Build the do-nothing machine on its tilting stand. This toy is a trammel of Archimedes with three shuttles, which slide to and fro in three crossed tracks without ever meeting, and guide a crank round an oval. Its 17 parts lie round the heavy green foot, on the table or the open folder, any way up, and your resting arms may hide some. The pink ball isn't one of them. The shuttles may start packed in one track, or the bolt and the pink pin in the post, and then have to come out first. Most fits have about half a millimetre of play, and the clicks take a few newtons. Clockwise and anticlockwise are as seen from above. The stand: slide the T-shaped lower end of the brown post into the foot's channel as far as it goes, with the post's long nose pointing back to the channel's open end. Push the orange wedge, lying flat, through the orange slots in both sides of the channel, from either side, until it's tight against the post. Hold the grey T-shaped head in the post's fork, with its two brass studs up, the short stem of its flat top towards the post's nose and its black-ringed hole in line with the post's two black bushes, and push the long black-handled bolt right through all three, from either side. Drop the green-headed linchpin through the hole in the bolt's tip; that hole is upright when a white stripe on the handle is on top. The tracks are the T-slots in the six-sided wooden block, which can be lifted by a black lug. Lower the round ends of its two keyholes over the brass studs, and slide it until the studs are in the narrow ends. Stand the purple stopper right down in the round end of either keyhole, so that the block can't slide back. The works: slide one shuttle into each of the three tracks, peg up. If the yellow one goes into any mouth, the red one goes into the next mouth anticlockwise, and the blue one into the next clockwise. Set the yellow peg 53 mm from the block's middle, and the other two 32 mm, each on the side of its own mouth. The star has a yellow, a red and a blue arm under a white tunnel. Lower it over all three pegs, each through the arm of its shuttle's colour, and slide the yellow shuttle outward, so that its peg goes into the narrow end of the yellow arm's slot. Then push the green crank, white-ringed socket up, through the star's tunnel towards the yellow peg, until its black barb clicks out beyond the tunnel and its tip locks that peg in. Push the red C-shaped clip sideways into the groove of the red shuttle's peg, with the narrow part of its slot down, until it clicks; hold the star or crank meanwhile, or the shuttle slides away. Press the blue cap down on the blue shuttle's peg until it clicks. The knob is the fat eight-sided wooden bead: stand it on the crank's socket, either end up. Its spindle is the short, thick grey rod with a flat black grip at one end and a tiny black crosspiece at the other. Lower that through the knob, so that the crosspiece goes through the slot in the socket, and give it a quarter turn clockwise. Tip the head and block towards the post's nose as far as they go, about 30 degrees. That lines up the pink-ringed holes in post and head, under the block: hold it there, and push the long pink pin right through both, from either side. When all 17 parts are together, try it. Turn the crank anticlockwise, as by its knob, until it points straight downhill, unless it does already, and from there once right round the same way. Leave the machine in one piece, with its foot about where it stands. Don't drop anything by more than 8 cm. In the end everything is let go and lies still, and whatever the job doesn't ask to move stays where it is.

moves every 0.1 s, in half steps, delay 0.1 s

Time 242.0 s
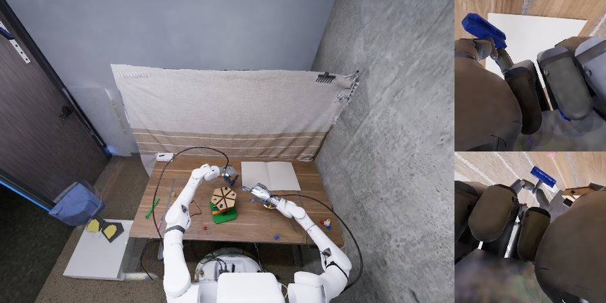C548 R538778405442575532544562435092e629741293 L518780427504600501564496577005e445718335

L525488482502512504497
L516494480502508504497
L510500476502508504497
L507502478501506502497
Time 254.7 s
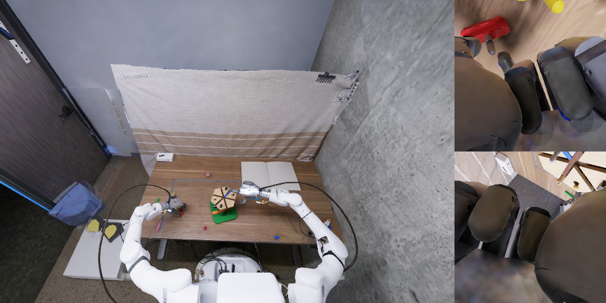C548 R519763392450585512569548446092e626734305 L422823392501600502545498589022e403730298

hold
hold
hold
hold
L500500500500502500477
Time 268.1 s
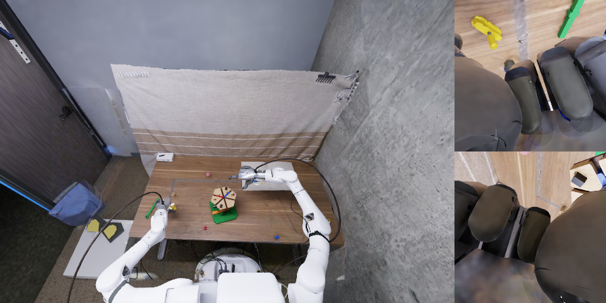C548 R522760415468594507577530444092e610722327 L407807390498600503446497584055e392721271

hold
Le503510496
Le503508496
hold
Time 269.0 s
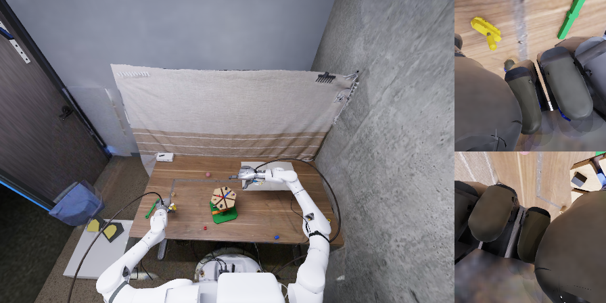C548 R522760415468594507577530444092e610722327 L407807390498600503446497584055e393722271

hold
L498512522500500500472
L497526540500500500472
L500534547499500498489
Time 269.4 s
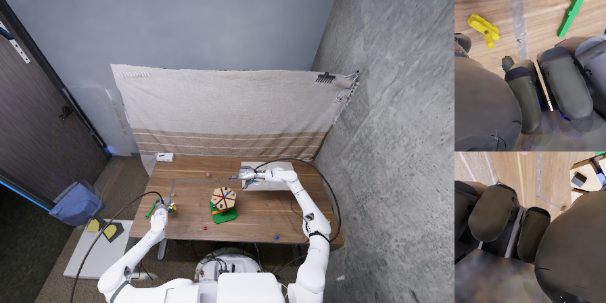C548 R522760415468594507577530444093e610722327 L406809394498600503446496584027e394726273

L500530543
L499520532
L499520519
L500524513
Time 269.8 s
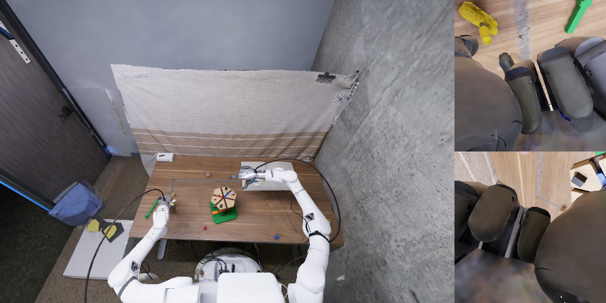C548 R522760415468594507577530444093e610722327 L406814401498600503446497584027e397733277

L500524509
L501516506
L500512504
L499512503
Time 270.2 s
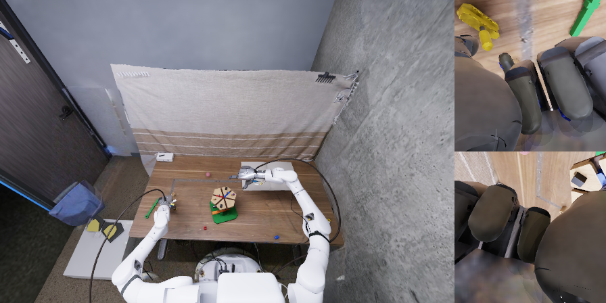C548 R522760415468594507577530444093e610722327 L406817402498600503446497584027e399736279

L500516500
L500512500
L503512501
L501510502
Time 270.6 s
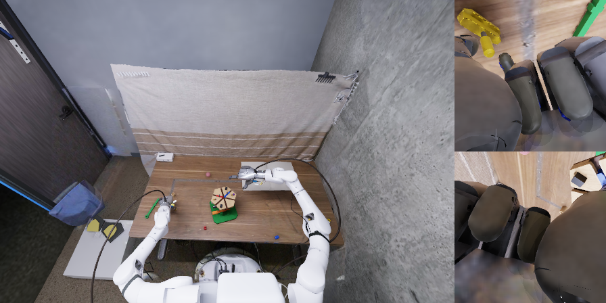C548 R522760415468594507577530444093e610722327 L406820402498600503446497584027e399737279

L501508502
hold
hold
hold
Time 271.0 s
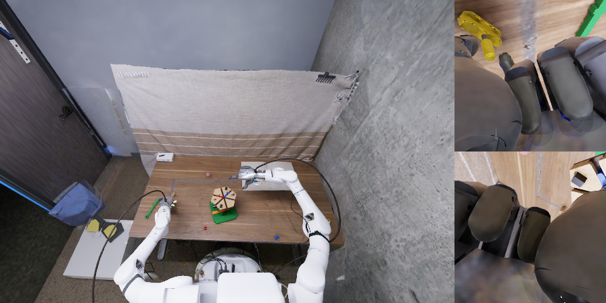C548 R522760415468594507577530444093e610722327 L406821402498600503446497584027e400737279

hold
L502500499
L504500498
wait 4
L499500498500500500472
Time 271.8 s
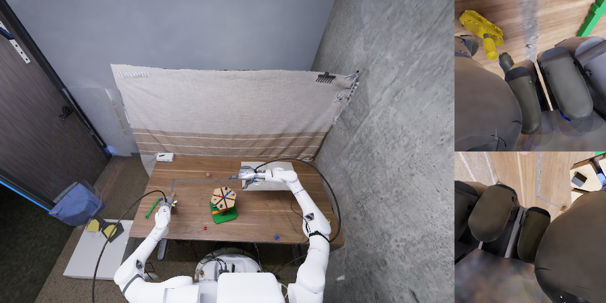C548 R522760415468594507577530444093e610722327 L406821402499600503446497584027e400737279

L500500500500500500472
L498498501500500500494
L498498501500500500494
L498498501500500500494
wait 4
L500478500
L502454499
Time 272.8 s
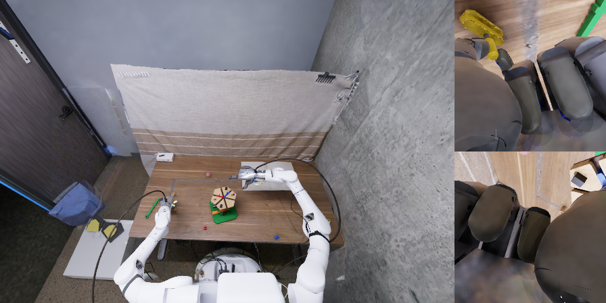C548 R522760415468594507577530444093e610722327 L406820401499600502446498584008e399736279

L519440510501502502494
L538444516501504502494
L558454524502506499494
L566464526502508499494
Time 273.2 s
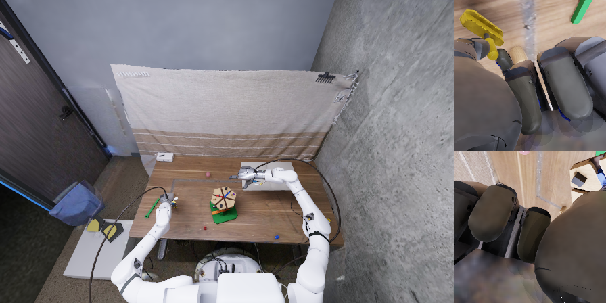C548 R522760415468594507577530444093e610722327 L411809404498600502448497585008e399734281

L570472526502508499494
L572472525502506499494
L573470527502506499494
L576470528501508497494
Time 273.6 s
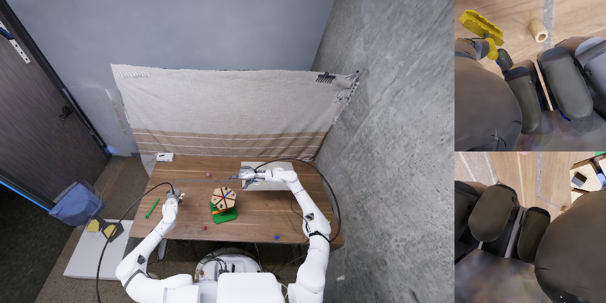C548 R522760415468594507577530444093e610722327 L424804408498600503451497587008e401736285

L551480518
L548480518500504500494
L556476520501506502494
L578470527502508499494
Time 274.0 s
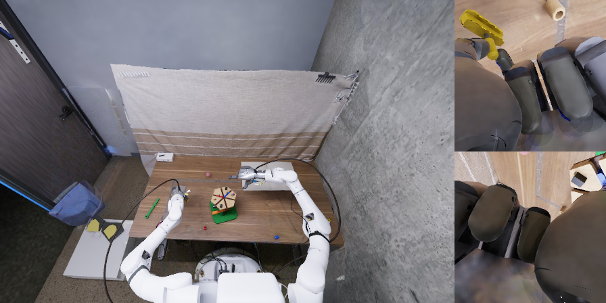C548 R522760415468594507577530444093e610722327 L434800412497600502455497589008e404738291

L551480518
L551480518502504499494
L557476522500506500494
L575470526502508499494
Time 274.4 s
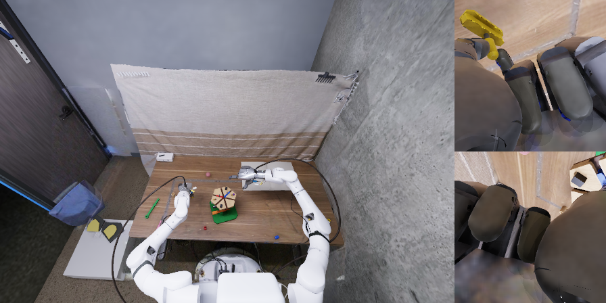C548 R522760415468594507577530444093e610722327 L444796416498600502458497591008e408739296

L548478518
L547482516500504500494
L556478520500506500494
L574468529502508499494
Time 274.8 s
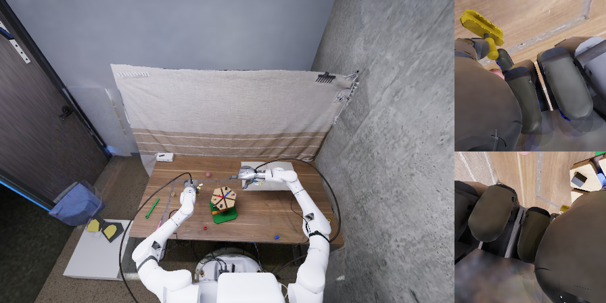C548 R522760415468594507577530444093e610722327 L454791419498600503461496592008e412739302

L548480518
L548480518500504500494
L554478521500506500494
L573468527502508499494
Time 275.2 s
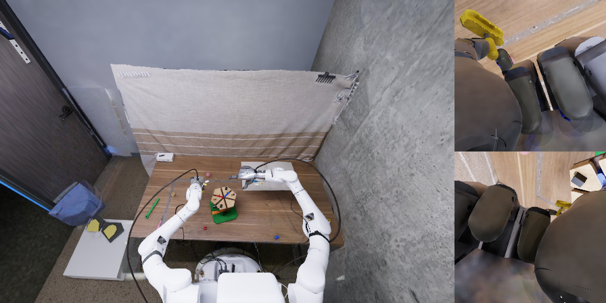C548 R522760415468594507577530444093e610722327 L464787423498600503464496593008e417739308

L547480516
L547480516500504500494
L554478521500504500494e529482537
L573468527502508499494
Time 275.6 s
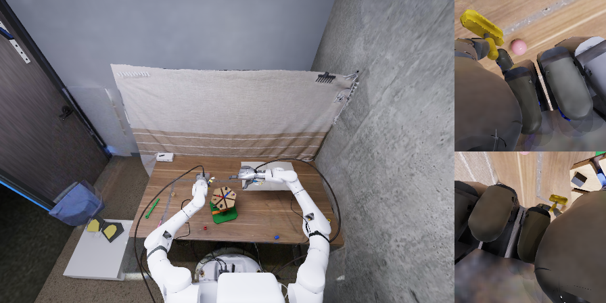C548 R522760415468594507577530444093e610722327 L474783427498600503467497594008e422738314

L548478518
L544480515
L546482514500504500494
L556478516502506499494
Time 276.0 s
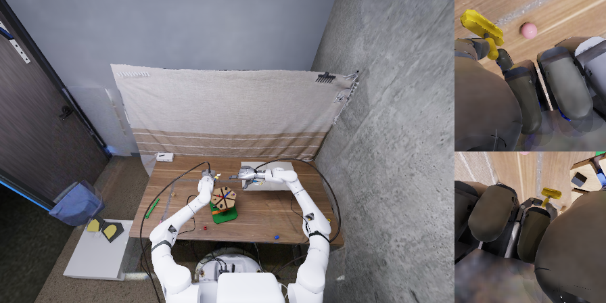C548 R522760415468594507577530444093e610722327 L483778430498600503470496595008e427735320

L538484512
L530494502500504500494
L527498495
L526502493
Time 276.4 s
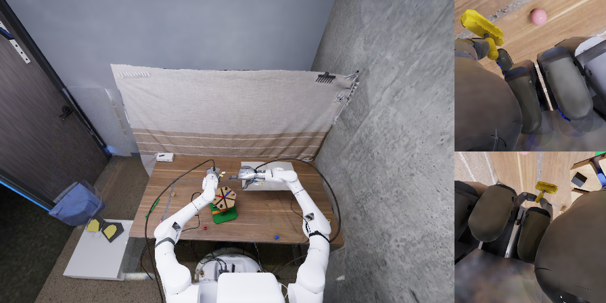C548 R522760415468594507577530444093e610722327 L489777431498600504472496596008e431734323

L519504490
L513506486
L510508485
L508510485
